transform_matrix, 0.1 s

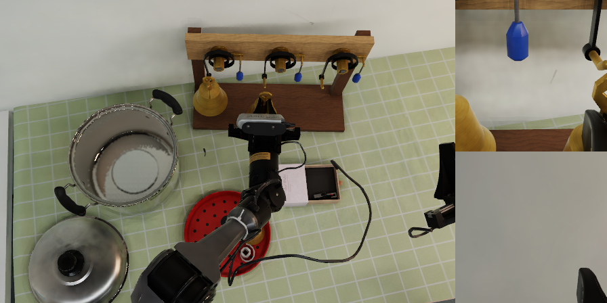R 243 -248 453, 91 19 36, 27 -95 -19, 21. L 488 -66 141, 96 -20 -20, -20 -98 -1, 11. Camera 95 74 987, 33 -5 -94, -15 -99 0
right matrix: -0.308 0.269 0.913 0.243 -0.267 -0.945 0.188 -0.248 0.913 -0.185 0.363 0.453; gripper: 0.021
left matrix: 0.197 -0.205 0.959 0.488 -0.049 -0.979 -0.199 -0.066 0.979 -0.008 -0.202 0.141; gripper: 0.011

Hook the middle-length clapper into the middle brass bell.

right matrix: -0.315 0.248 0.916 0.241 -0.258 -0.951 0.169 -0.254 0.913 -0.183 0.363 0.460; gripper: 0.022
left matrix: 0.180 -0.212 0.961 0.492 -0.054 -0.977 -0.205 -0.065 0.982 -0.015 -0.187 0.149; gripper: 0.000
